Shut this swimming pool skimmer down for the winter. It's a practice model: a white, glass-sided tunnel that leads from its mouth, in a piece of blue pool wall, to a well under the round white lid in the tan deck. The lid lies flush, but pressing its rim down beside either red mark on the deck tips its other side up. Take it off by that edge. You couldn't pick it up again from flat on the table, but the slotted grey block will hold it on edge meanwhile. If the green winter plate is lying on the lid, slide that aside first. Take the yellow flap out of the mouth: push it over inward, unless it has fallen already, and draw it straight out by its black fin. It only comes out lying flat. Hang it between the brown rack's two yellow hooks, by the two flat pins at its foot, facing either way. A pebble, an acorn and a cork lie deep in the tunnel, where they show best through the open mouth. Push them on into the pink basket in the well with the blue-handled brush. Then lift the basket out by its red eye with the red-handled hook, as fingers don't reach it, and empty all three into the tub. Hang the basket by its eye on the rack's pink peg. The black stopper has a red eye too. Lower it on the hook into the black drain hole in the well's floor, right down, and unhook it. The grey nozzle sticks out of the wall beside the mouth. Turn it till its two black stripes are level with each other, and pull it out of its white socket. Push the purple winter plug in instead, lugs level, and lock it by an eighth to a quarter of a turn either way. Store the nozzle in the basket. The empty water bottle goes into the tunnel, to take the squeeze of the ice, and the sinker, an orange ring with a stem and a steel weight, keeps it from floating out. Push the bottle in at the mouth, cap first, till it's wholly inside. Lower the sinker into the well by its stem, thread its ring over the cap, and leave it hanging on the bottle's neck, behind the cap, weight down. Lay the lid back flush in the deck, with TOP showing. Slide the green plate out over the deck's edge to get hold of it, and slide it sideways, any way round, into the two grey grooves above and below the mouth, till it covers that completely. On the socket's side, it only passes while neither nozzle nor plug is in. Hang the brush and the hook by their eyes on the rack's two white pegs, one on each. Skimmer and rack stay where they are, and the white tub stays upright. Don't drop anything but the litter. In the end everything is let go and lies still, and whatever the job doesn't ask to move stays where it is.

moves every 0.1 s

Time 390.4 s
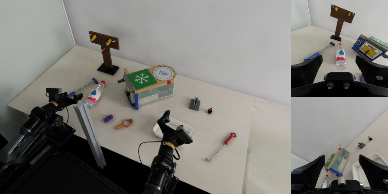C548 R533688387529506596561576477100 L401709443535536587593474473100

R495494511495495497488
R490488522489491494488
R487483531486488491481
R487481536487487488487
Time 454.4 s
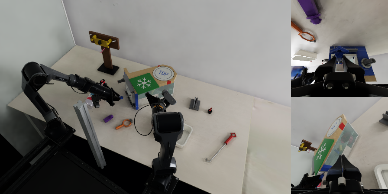C548 R514709437500543590565569467000 L463724448563574524463501593017

L533489516501500497490
L523489512501500497490
L522489511502500497490
L521489511502500498490
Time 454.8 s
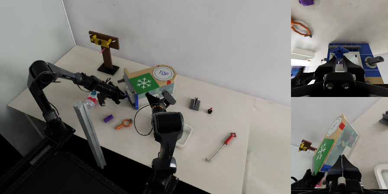C548 R514709437500543590565569467000 L470724451563574524463501593017

L522489512502500498490
L516489510
L514490509502500498490
L514489508502500497490
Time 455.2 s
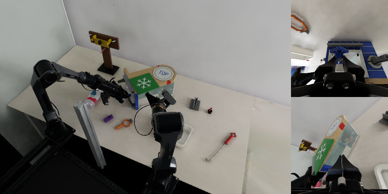C548 R514709437500543590565569467000 L474725452563574524463502593017

L515489508502500497490
L514489508502500497490
L514489509502500498490
L513488509502500498490
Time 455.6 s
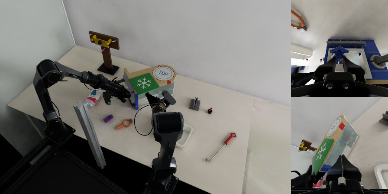C548 R514709437500543590565569467000 L477725453563574523463502593017

L512488508502500498490
L509489507502500497490
L507489506502500497490
L506489505503501497490
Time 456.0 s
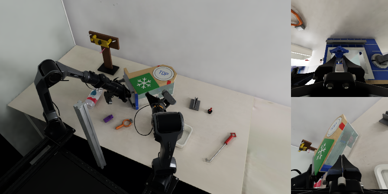C548 R514709437500543590565569467000 L478725454563574523464501593017

L506489505502500497490
L505489505502500498490
L505489505
L505489505502500498490
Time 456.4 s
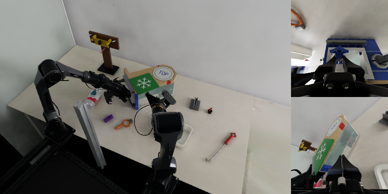C548 R514709437500543590565569467000 L478725454563574523463501593017

L506488505502500497490
L506488505502500497490
L506488505502500497490
L505489505502500497490
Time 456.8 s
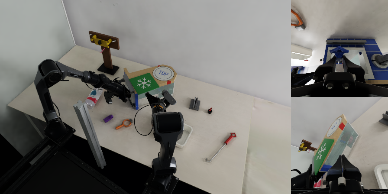C548 R514709437500543590565569467000 L478725454563574523464501593017

L505489505502500497490
L505489505502500497490
L505489505502500497490
L505489505502500498490
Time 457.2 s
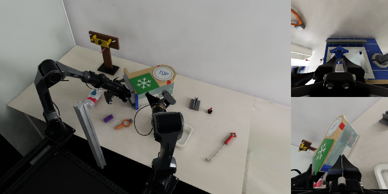C548 R514709437500543590565569467000 L478725454563574523464501593017

L505489505
L505489505501499497490
L505489505502500497490
L505489505502500497490
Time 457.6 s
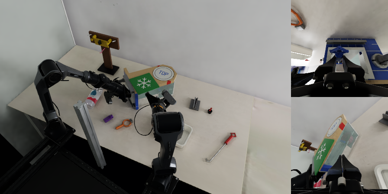C548 R514709437500543590565569467000 L478725454563574523464501593017

L505489505502500497490
L505489505502500497490
L505489505
L504490505
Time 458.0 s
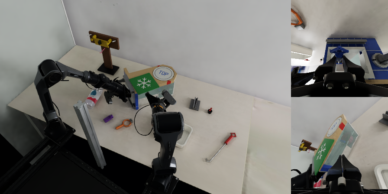C548 R514709437500543590565569467000 L478724454563574523464501593017

L504490505
L504490505
L504490505
L504490505
L489489501
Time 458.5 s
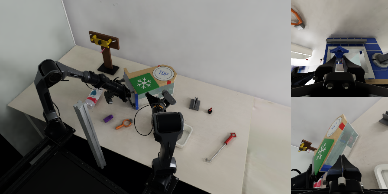C548 R514709437500543590565569467000 L478724454563574523464501593017

L475489496
L465487492
L473486496502500497490
L474485494501500497490
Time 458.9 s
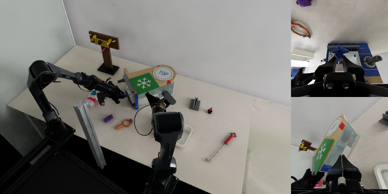C548 R514709437500543590565569467000 L467724451562574525463500593017

L470486492501500497490
L464487489501500497490
L474488492501501497490
L474489492502502497490
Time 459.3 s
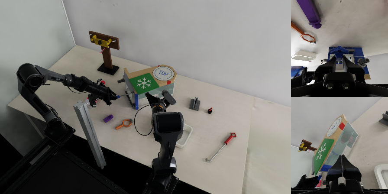C548 R514709437500543590565569467000 L456723447562574525461501592017

L471489491502502497490
L465490489502502498490
L474490491502502498490
L473491491502502499490
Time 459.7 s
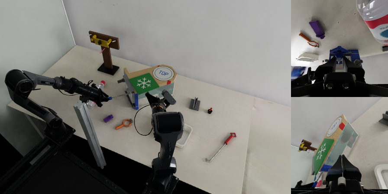C548 R514709437500543590565569467000 L445722444562574525462500593017

L469491490
L463492488
L471493490
L471491490502503501490
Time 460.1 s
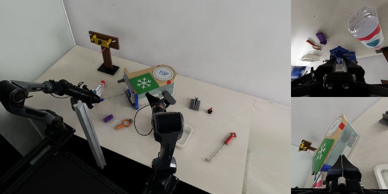C548 R514709437500543590565569467000 L434721440563574525462500593017

L467488492504504503490
L468489492504505503490
L476488501506510508490
L483484511508514511490
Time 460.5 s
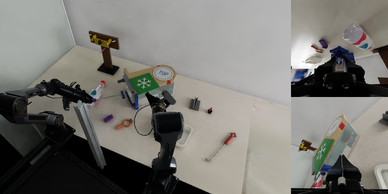C548 R514709437500543590565569467000 L424719439560576524468495595017

L489480522512517513490
L492479528513518514490
L495482530513518515490
L497483531512518515490
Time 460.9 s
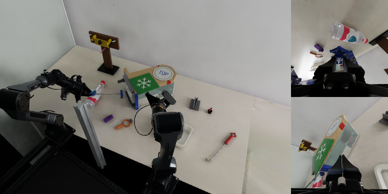C548 R514709437500543590565569467000 L422714447552582524488479597017

L499483532512518515490
L500483532512518515490
L501483532513518515490
L502483533513517515490
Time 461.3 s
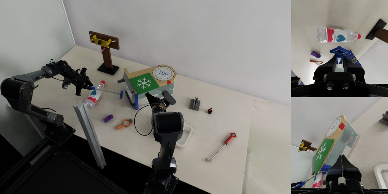C548 R514709437500543590565569467000 L422711457542588523512470594017

L503483534513517515490
L503482535513517515490
L504482535513517516490
L504482535513517516490
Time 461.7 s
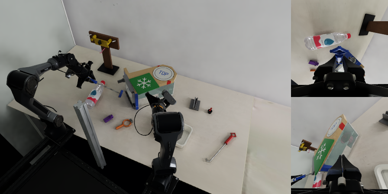C548 R514709437500543590565569467000 L424708467532591526535463586017

L505482536513517516490
L506481536513516516490
L507481536514516516490
L507480536514516516490
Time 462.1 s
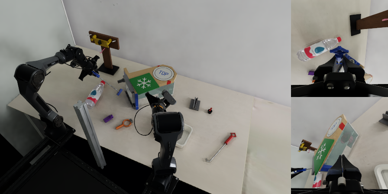C548 R514709437500543590565569467000 L426705478522592532557461572017

L508480536514516516490
L510479537514516516490
L511478537515516516490
L512477537515515516490
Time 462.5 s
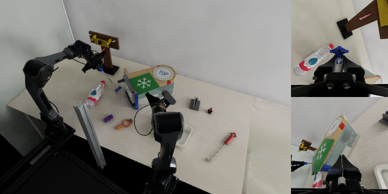C548 R514709437500543590565569467000 L431701490513591541576465555017

L513475537515515515490
L514474536515515515490
L515474536515515516490
L516474536516514516490
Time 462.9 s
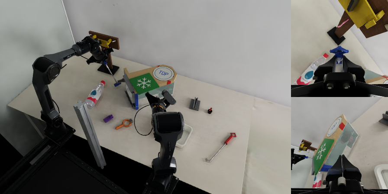C548 R514709437500543590565569467000 L437697501506586551589473536017

L509478525512509511490
L508478523511508510490
L508478522510508509490
L509477522511508509490
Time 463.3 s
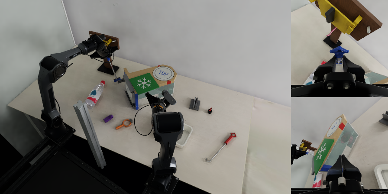C548 R514709437500543590565569467000 L441695508503582558595480523017

L504480516509506507490
L503481514508504506490
L503481514508504505490
L503480514507504505490
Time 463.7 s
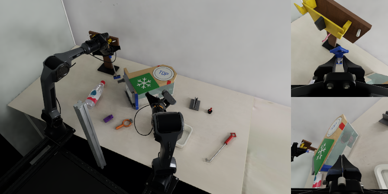C548 R514709437500543590565569467000 L443693512501579562598486516017

L502481513507504504490
L502481512507503504490
L502481511507503503490
L502481511507503503490
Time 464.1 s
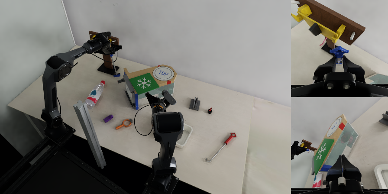C548 R514709437500543590565569467000 L445692514500577564599490512017

L501481510506502503490
L500482509506501502490
L499483506505500501490
L497485505504500500490
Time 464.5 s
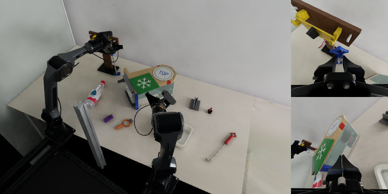C548 R514709437500543590565569467000 L446691515500576565599492509017

L497484505504500500490
L497484504504500500490
L497484504504499499490
L497484505504499499490
L496485505504499499490
L497484504504500499490
L497485504504500499490
L497485505504499499490
L497484505504499499490
L496484505504499499490
L497485504504500499490
L497485504504499499490
L497485505504499499490
L497484505504499499490
L497484504504500499490
L496484504504500499490
L496485505504499499490
L497485505504499499490
L497484505504499499490
L496485504504500499490
L497484504504500499490
L497485505504499499490
L497484505504499499490
L497484504504499499490
L501485512505500499490
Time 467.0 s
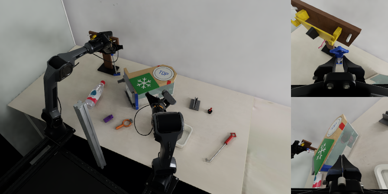C548 R514709437500543590565569467000 L446691516500576566599492509017

L505485519505500499490
L504485518505500499490
L502487518505500499490
L501488516504499499490
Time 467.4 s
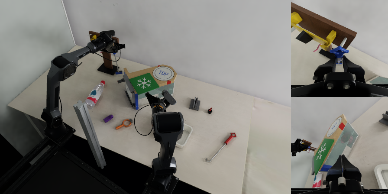C548 R514709437500543590565569467000 L449692520501574567599492507017

L500487515504499499490
L499487515504499499490
L497487513503498499490
L497488513503498499490
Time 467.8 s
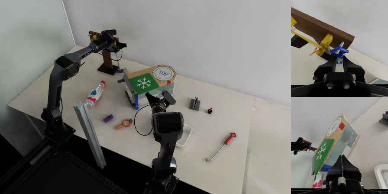C548 R514709437500543590565569467000 L451693523501574568599492507017

L497489512503498499490
L496491510503499499490
L496492508503499499490
L496490507503499499490
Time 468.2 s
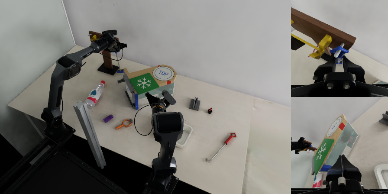C548 R514709437500543590565569467000 L451694525500574567599493508017

L497489506503499498490
L497488506503499498490
L498487506503499498514
L497487506503499498508
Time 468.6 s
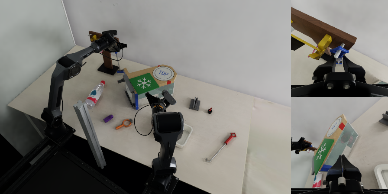C548 R514709437500543590565569467000 L451695525500574567599493508022

L497487505503499498505
L497487505503499498500
L497486505503499498500
L497486505503499498500
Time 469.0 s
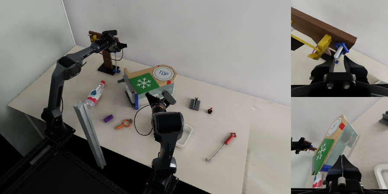C548 R514709437500543590565569467000 L451695525500574567599493508025

L497486505503499498500
L497486505503499498500
L497487505503499498500
L497489504503500499500
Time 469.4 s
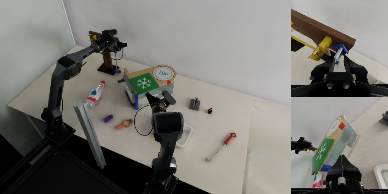C548 R514709437500543590565569467000 L451694526500573568599492508025

L497491503
L497491503
L497492503
L497492503
L497492502
L497492502
L497492503
L497492502
L497492502
L497492502
L498493502
L498493502
L498494502
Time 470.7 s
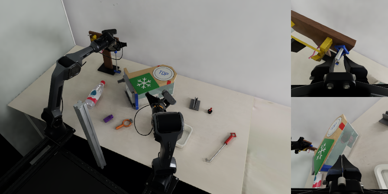C548 R514709437500543590565569467000 L451693526501573568599492508025

L498495501
L498494501
L498495501
L499495501
L499495501
L499496501
L499496501
L499496501
L499496501
L499496501
L499496501
L499496501
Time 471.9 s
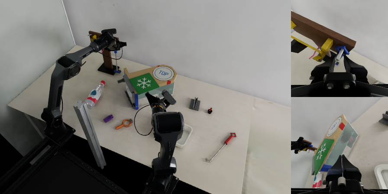C548 R514709437500543590565569467000 L450692526501573569599491508025

L499497501
hold
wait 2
R514504496493502498514 L500491491
R528507491486505495508 L500481481
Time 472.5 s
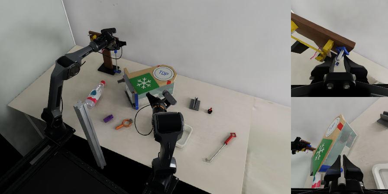C548 R517711437502547588565567463007 L450690526501572570599491508025

R525505492487505495500 L500484482
R527504491487504495504 L500486480
R533504489485505495506 L500488477497499501500
R530502490487504496500 L499494479496499501500
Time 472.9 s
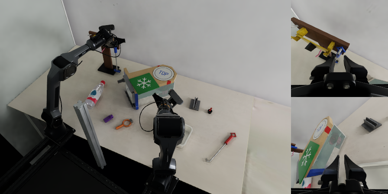C548 R527714433510561579566555449013 L450682521502570571599490507025

R531502488487503496507 L499499485497499501500
R534503487486503497507 L500504490497499501500
R534502487486503496500 L501508493496499501500
R535502485486502496508 L501508494497499501500
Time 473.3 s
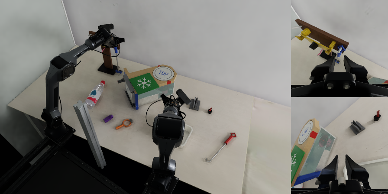C548 R538716430516572567564545437021 L449680519502570571599490507025

R537503484486501497508 L501508494497499501500
R539504482485500497500 L502508495497499501500
R526503488489500499500 L502507495497499501500
R526505487489500500507 L502507495497499501500
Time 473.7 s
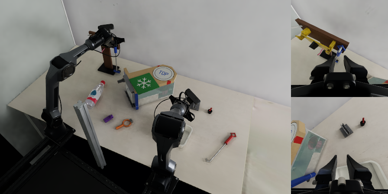C548 R549717425519580556564534431028 L449681519502570571599490508025

R531505484489500500507 L501507495497500501500
R538506481487499499500 L502507495
R527504486490499500500 L502507495
R526504485490499501507 L502507495
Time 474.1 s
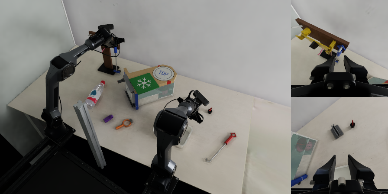C548 R559718420519586547564525427035 L449681519502571571599490508025

R530504483490499501507 L502507495
R536505479489499501500 L502507495
R527504484491499500500 L502507495
R527504483491498501500 L502506495
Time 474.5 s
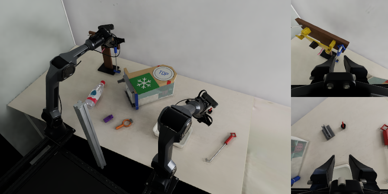C548 R570720415518591538564519425040 L449681519501571571599490508025

R531504481490498501500 L502505496
R537504477489498501500 L501504498
R526503482492498501500 L501503499
R526503481492498501500 L501504499
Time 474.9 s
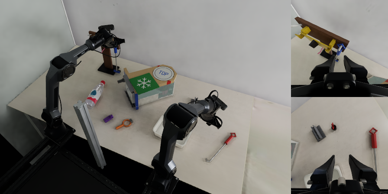C548 R580721410516594530564513424040 L449681518501571570599491508025

R529504478491498502500 L501503499
R535504475490498502500 L501503499
R526503480492498501500 L501503499
R526503480492497501500 L501503499
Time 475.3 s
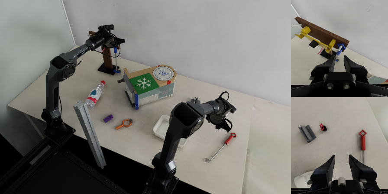C548 R590723404515596522565508424040 L449681518501571570599491508025

R529503477492497502500 L501503499
R532504474491497502500 L501503499
R525503478493498502500 L501503499
R521502481494498502500 L501503499
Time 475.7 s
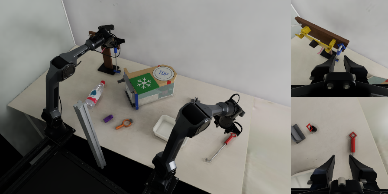C548 R599724398512598516566503425040 L449681518501572570599491508025

R518502483494498502500 L501503499
R517501484495498501500 L501502500
R514501486495499501500 L500502500
R512501488496499501500
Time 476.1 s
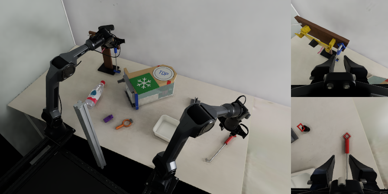C548 R605725394511599512567501426040 L450682518501572570599491508025

R510500489496499501500
R508500490497499501500
R507499490497499501500
R507499491497499501500
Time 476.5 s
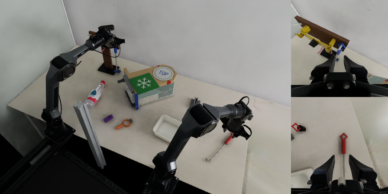C548 R607726392510599510568500427040 L450682518501572570599491508025

R508500491497499501500
R506499492
R503499494
R501499495
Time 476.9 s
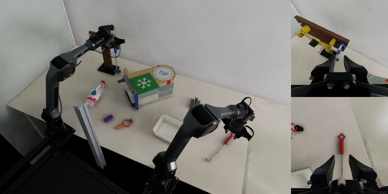C548 R609726391510599509568500427040 L449682518501572569599491508025

R500499496
R500499496
R501499496
R501499496
R501498496
R501498496
R500498496
R500498496
R500499496
R500499496
R500498496
R502513498
R503525500
R504532501499499500500
R502526501
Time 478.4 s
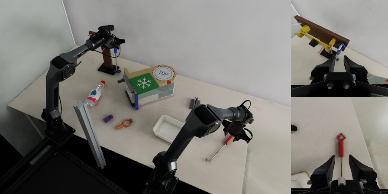C548 R610733391509599508568499427040 L450682518501572569599491508025

R502521502
R501517503
R501515503
R500512502
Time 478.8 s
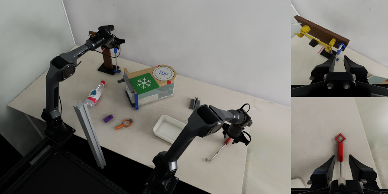C548 R611739391510599508568499427040 L450682518501572569599491508025

R499510502
R499509502
R499510502
R499510502
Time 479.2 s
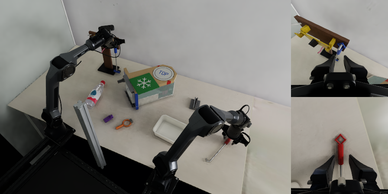C548 R611742392510599508568499427040 L450682518501572569599491508025

R499510502
R499507501
R498504501
R498502501
